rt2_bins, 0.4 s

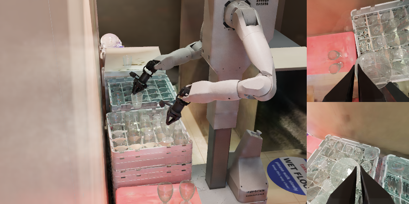R 572 -125 305, 64 31 -70, 36 -93 -8, 9. L 429 276 287, 48 -3 -87, -18 -98 -6, 7. Base. Camera 854 2130 1381, -16 -88 -45, -98 18 0

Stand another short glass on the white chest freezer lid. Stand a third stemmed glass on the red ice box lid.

0 120 82 132 127 126 111 255 130 151 130 129 128 128 255 128 128 128
